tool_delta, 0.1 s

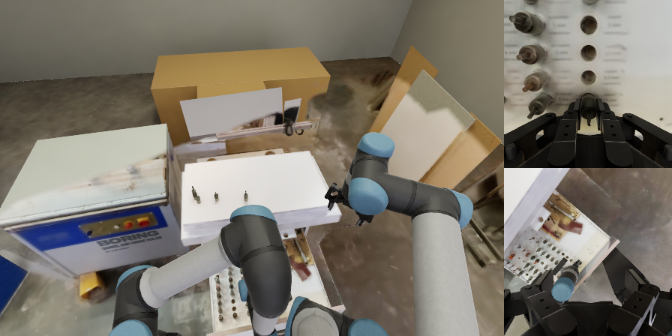R 295 674 432, 0 100 -3, 77 -2 -63, 85. L 114 1228 314, 2 99 -10, 98 0 18, 17. Camera 987, 0 73 69, 100 0 0

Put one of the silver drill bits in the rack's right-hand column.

R500500500 L501499504500500500483
